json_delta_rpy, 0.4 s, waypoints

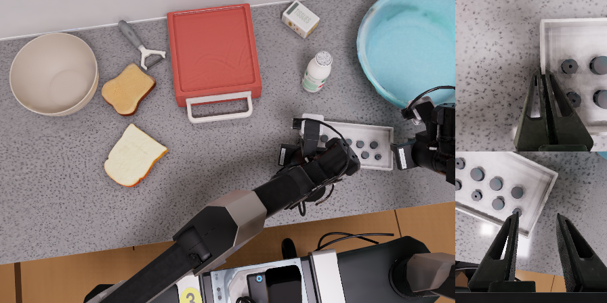R 262 -332 127, 42 6 -91, 15 -99 0, 33. L 314 -144 47, 63 -17 -76, -24 -97 2, 3. Camera 109 54 987, 22 -3 -98, -15 -99 0

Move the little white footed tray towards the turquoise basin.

{"right": {"position": {"x": 0.1, "y": 0.0, "z": -0.1}, "rotation": {"roll": -0.1, "pitch": -0.1, "yaw": 0.0}}, "left": {"position": {"x": -1.4, "y": 1.3, "z": -11.2}, "rotation": {"roll": 1.3, "pitch": 0.0, "yaw": 0.0}, "grip": 0.00}}
